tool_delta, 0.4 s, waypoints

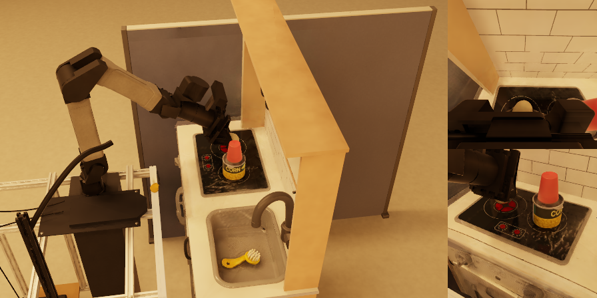R 13 967 1171, 85 51 14, 16 0 -99, 42. Camera 1074, 0 65 76, 100 0 0

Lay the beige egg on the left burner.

R489498504498499500470
